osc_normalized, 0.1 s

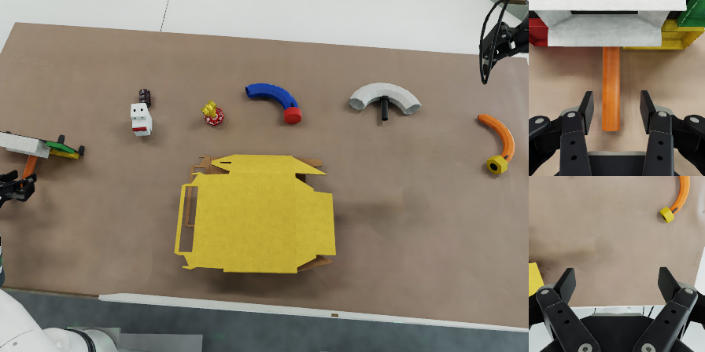R 528 -419 380, -1 -2 -100, -3 -100 2, 87. L 400 619 36, 74 -10 -67, -13 -99 0, 48. Camera 8 1 965, 43 2 -90, 7 -100 2

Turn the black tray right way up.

[0.000, 0.000, 0.000, 0.000, 0.000, 0.000, -1.00, 0.017, -0.003, -0.013, 0.000, 0.000, 0.000, -0.11]
